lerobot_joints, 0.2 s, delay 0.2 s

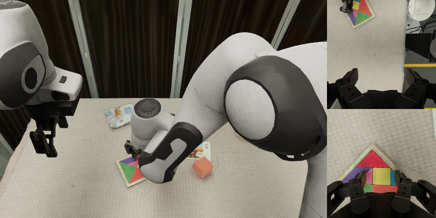R joints 16 23 14 -135 -33 167 33, 450 52 37, 18 6 -98, -29 -95 -12, 51. L joints -1 -40 1 -153 1 112 45, 329 252 304, -1 0 -100, -100 1 1, 85. Camera -49 12 784, 71 -3 -70, -1 -100 3
{"right_j1.pos": 15.9, "right_j2.pos": 23.1, "right_j3.pos": 14.3, "right_j4.pos": -135.4, "right_j5.pos": -33.3, "right_j6.pos": 166.7, "right_j7.pos": 33.4, "right_grip.pos": 60, "left_j1.pos": -0.7, "left_j2.pos": -40.4, "left_j3.pos": 0.8, "left_j4.pos": -153.2, "left_j5.pos": 0.6, "left_j6.pos": 112.0, "left_j7.pos": 45.2, "left_grip.pos": 100}

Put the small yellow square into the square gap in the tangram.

{"right_j1.pos": 5.4, "right_j2.pos": 17.1, "right_j3.pos": 28.1, "right_j4.pos": -129.1, "right_j5.pos": -13.9, "right_j6.pos": 143.5, "right_j7.pos": 17.2, "right_grip.pos": 100, "left_j1.pos": -0.7, "left_j2.pos": -40.4, "left_j3.pos": 0.8, "left_j4.pos": -153.2, "left_j5.pos": 0.6, "left_j6.pos": 112.0, "left_j7.pos": 45.2, "left_grip.pos": 100}
